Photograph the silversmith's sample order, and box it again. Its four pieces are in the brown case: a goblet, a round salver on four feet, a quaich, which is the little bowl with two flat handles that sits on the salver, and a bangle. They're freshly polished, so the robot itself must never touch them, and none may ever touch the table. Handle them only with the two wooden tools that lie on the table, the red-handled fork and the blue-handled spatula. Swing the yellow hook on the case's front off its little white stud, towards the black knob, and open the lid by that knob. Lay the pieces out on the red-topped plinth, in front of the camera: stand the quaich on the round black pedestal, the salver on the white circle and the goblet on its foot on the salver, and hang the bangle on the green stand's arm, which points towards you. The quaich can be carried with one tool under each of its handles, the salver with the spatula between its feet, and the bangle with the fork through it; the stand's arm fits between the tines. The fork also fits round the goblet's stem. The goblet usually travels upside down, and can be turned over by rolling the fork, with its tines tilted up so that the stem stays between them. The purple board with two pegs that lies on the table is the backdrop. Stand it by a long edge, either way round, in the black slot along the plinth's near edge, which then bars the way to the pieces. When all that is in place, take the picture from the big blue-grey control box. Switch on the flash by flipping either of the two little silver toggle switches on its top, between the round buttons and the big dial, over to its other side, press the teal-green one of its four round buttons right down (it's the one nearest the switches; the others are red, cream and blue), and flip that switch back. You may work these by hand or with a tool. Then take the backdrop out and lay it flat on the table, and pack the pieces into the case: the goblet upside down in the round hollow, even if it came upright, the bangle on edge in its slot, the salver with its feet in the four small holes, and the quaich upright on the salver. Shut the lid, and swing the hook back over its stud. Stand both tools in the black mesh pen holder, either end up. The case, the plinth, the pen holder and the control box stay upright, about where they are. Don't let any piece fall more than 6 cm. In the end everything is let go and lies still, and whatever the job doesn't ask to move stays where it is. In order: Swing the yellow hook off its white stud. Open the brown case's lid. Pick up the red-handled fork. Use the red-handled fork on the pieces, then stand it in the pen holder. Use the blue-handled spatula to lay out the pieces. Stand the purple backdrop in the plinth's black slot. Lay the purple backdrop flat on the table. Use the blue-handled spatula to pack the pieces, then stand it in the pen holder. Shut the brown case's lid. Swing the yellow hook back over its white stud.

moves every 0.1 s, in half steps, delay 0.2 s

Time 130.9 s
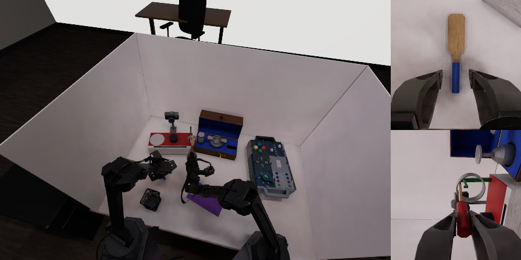C551 R499696373500505600502600495013 L453736357477593530420499440039

R491498497
hold
hold
hold
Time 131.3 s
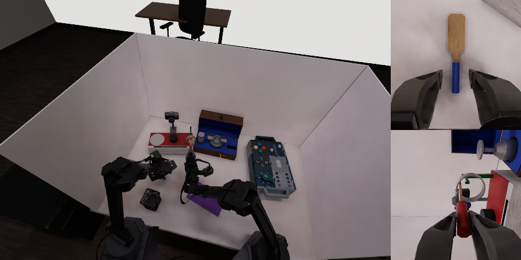C551 R498696372498505600501600495013 L453736357477593530420499440039

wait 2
R500498500
R502500518
R502504535
R506506531
R512504537
R509502537
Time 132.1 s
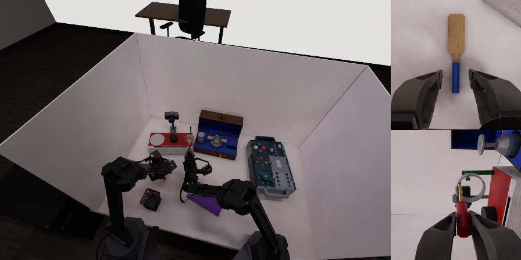C551 R496696375497505600500600495013 L453736357477593530420499440039

R508502532
R509502528
R505502524
R507502524
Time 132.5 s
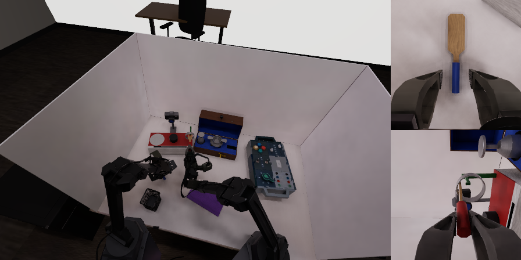C551 R496697380497505600500600495013 L453736357477593530420499440039

R509504522
R509506522
R507506521
R506506517
